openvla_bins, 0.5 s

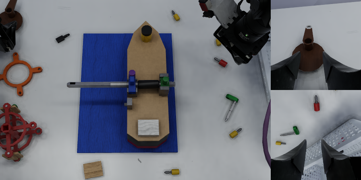R 254 -85 839, -15 21 97, 64 -72 25, 30. L -357 -188 951, 24 -89 39, 97 23 -8, 42. Camera 860, 1 -37 -93

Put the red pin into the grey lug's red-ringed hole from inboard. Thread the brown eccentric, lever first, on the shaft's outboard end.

126 132 150 127 124 126 93 128 128 128 129 128 128 131
